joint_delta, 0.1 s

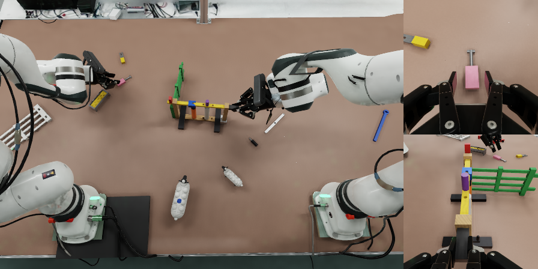R joints 17 7 23 -142 106 149 -143, 365 -114 146, 7 77 -64, 100 -9 1, 19. L joints 24 28 -28 -129 -87 160 138, 575 446 49, 39 -52 -76, -80 -60 0, 46. Camera -85 30 1055, 34 0 -94, -1 -100 0

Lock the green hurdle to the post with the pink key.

R500500500500500500500482 L506492498490506497500499
